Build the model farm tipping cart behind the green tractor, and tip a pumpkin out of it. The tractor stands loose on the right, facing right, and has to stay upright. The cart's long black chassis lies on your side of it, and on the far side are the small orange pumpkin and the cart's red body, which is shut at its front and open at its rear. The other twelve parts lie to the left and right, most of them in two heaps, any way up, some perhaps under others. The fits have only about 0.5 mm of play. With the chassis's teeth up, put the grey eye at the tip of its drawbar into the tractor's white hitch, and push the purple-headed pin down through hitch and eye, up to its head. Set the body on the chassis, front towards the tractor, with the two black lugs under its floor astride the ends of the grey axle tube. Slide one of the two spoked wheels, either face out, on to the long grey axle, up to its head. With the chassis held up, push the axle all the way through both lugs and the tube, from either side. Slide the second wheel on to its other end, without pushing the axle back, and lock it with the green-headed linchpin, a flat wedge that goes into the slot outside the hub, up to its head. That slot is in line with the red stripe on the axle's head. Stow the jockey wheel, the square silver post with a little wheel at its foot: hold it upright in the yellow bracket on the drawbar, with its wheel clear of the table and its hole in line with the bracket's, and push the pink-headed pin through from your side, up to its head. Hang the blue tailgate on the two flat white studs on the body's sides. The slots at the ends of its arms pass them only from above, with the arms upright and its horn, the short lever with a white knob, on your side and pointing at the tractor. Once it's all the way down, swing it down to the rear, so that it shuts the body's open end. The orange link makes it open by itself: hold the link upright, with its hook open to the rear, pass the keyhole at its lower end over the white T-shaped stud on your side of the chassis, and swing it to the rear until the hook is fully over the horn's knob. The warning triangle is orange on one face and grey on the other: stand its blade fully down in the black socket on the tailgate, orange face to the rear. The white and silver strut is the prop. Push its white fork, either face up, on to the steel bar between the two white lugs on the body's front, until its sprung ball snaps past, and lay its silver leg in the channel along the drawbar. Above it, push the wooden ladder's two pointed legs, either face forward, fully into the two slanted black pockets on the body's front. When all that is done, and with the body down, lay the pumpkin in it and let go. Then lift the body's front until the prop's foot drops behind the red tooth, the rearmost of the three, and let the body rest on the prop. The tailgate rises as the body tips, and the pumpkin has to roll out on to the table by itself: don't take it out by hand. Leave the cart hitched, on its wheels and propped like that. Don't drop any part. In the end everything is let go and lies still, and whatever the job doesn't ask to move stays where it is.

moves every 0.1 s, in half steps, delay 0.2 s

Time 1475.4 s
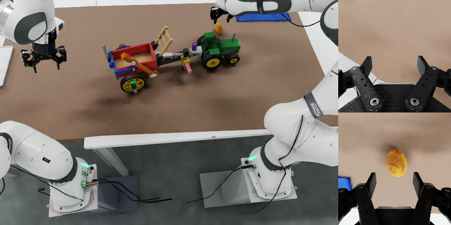C563 R568713486498598518401501487064e627613375 L382683389468594489583534544078e377592282

R492538505
R492532505
R490524505
R490524505
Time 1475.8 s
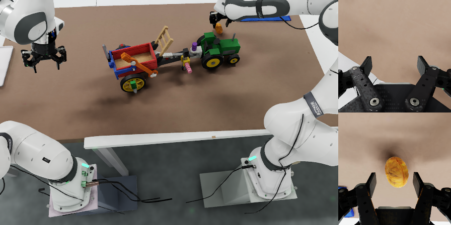C563 R568718486498599517401500488064e628616377 L382683389468594489583534544078e377592282

R490524505
R492524505
R492526505e501514512
R492526505e501516512
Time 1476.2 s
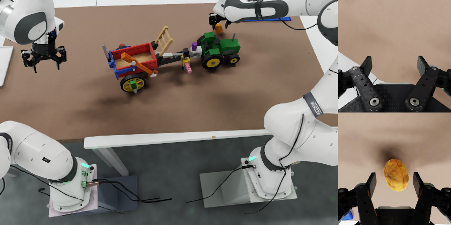C563 R568720486498599517401500488064e628617378 L382683389468594489583534544078e377592282

R492520505
R488516503
R488508505
R488504505
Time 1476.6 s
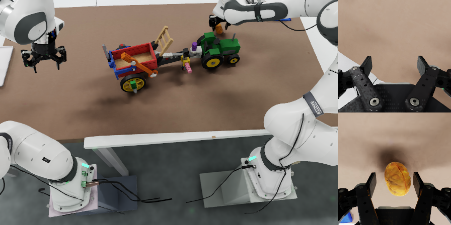C563 R568723486499599517401501488064e628618379 L382683389468594489583534544078e377592282

R490504505
R490504505
R490506503
R494506502
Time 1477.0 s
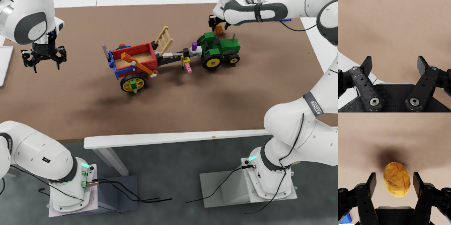C563 R568723486498598518401501488064e629618379 L382683389468594489583534544078e377592282

R496506500
R500504500
hold
hold
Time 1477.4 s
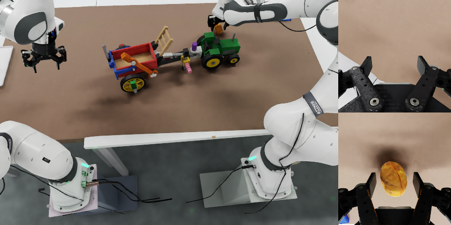C563 R567723487497598518401499487064e629619380 L382683389468594489583534544078e377592282

hold
hold
hold
hold
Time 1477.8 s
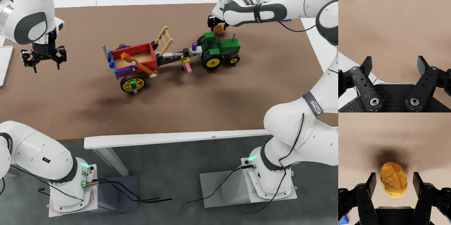C563 R567724487497598518401499487064e628619380 L382683389468594489583534544078e377592282

hold
R502496500500500498460
R502496500500500498460
R502496500500500498460
R502496500500500498460
R502498500500500498460
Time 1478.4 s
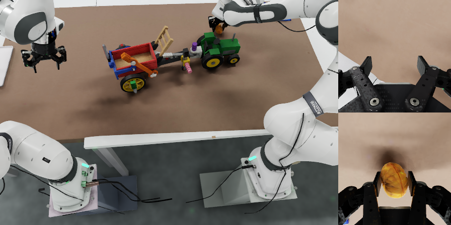C563 R567724487497598518401500487044e628619380 L382683389468594489583534544078e377592282

R504498500500500498460
R504498500500500498460
R504498498
R502498498
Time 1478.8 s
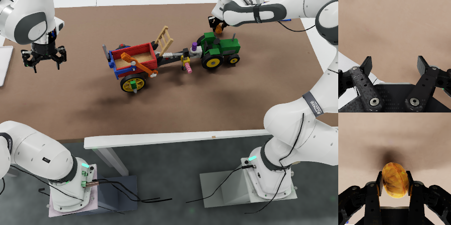C563 R567724487498598518401500487040e628619380 L382683389468594489583534544078e377592282

R502498498
hold
R502490498
R502482498
R500460496
R498442496
R485422491
R473408484
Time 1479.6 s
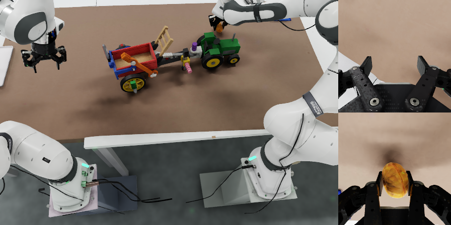C563 R567721488499598519401502487040e627617379 L382683389468594489583534544078e377592282

R452396475494498506490
R438390470494498506490
R426390467494496506490
R422392465494494504490
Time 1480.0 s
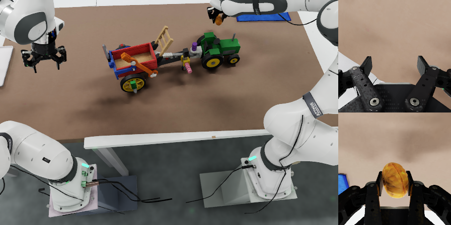C563 R563708487500598520401503488040e624613376 L382683389468594489583534544078e377592282

R416396465494494504490
R412400462494494504490e472486492
R404410460494496506490e470490496
R399420455494496506490
